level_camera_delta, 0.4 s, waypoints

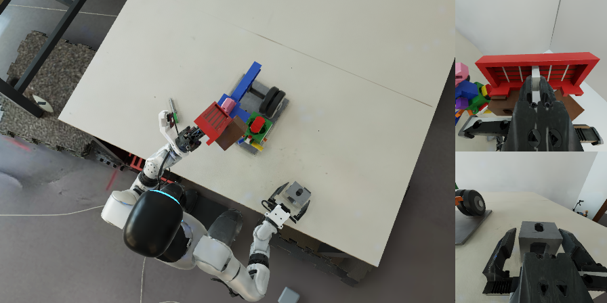R 224 1326 174, 67 0 75, 75 -1 -67, 83. L -44 1078 333, 77 -45 45, -19 -83 -52, 12. Camera 1398, 0 97 23, 100 0 0

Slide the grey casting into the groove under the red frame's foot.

R502500500501502500460 L499500499500500500488
